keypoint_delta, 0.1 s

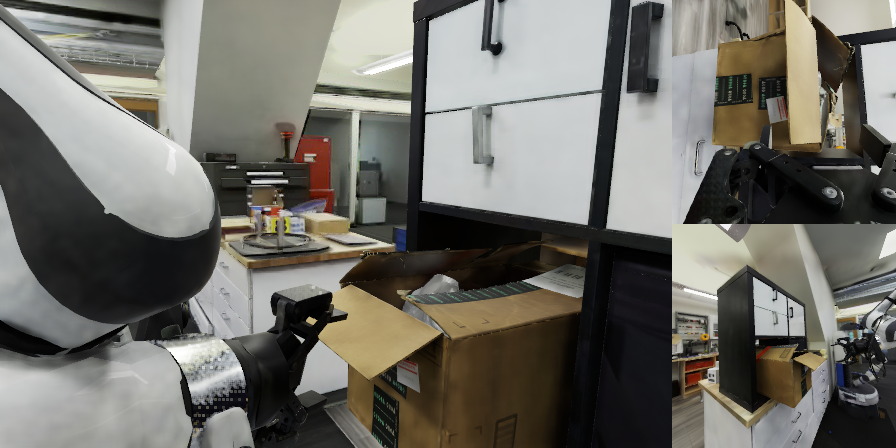R -3 208 424, 53 22 82, 23 -97 11, 88. Camera 475, 0 15 99, 100 -2 0

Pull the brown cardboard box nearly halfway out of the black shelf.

R493497497497499503499499502
